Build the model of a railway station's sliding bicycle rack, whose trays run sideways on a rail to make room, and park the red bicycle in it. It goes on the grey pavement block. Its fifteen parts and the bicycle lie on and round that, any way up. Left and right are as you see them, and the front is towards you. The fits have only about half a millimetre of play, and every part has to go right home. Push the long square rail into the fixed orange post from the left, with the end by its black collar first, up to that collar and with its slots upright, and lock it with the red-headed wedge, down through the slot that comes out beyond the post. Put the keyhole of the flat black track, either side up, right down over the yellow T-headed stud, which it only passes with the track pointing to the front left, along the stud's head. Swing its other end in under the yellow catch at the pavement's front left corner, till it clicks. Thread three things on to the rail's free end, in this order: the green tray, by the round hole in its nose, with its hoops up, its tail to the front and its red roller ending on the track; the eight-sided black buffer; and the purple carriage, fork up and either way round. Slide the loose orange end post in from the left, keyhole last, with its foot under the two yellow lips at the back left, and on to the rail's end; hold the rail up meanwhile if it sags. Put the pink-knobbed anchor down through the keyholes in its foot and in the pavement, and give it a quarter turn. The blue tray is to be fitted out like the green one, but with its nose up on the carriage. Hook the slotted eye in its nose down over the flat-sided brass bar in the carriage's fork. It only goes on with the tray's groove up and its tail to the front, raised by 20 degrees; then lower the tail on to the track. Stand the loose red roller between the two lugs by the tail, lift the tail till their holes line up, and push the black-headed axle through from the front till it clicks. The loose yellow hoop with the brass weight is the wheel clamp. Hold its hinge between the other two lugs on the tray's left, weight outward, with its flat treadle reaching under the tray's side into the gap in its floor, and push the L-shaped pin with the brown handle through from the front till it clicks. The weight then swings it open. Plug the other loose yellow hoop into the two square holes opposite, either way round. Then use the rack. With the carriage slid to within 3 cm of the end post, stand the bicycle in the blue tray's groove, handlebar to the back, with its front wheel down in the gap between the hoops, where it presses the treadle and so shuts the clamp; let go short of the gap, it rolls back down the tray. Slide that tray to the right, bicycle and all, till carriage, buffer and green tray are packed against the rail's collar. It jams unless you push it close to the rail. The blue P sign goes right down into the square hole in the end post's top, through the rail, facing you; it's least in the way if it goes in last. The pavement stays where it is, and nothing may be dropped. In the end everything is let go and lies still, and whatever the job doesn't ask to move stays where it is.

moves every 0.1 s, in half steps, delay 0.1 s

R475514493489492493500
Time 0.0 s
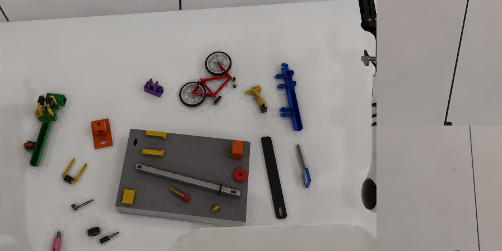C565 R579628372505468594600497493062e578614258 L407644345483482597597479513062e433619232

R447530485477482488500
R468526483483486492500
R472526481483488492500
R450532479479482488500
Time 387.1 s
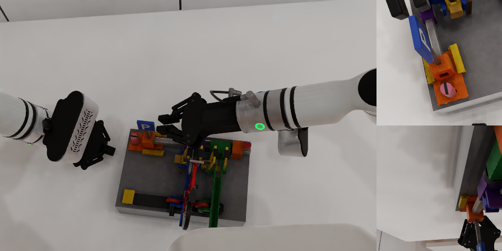C565 R486657322414550511488501401013e587605270 L462685321546588513468529410000e413592263

R516494500
R516494500
R514494499
R514494499
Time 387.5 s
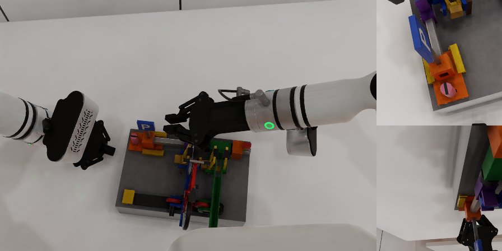C565 R489656321414550511488501401013e589605269 L462685321546588513468529410000e413592263

R508496501
R504500500
hold
hold
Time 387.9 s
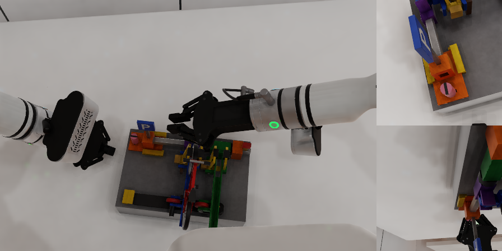C565 R490655321414550511488501401013e590604269 L462685321546588513468529410000e413592263

hold
hold
hold
hold
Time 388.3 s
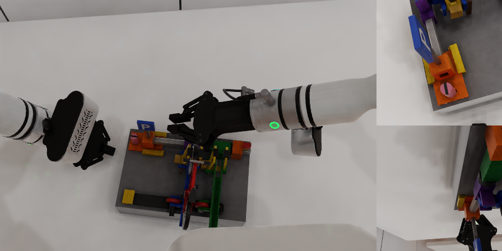C565 R490655321414550511488501401013e590604269 L462685321546588513468529410000e413592263

hold
hold
hold
hold
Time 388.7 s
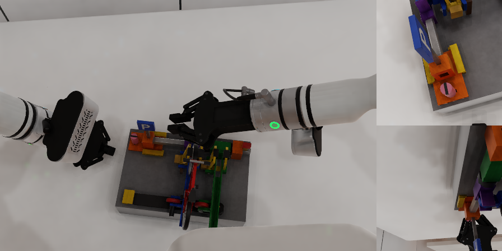C565 R490655321414550511488501401013e590604269 L462685321546588513468529410000e413592263

hold
hold
hold
hold
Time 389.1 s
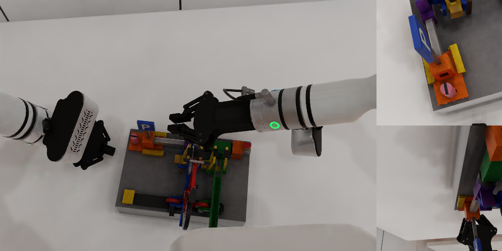C565 R490655321414550511488501401013e590604269 L462685321546588513468529410000e413592263

done
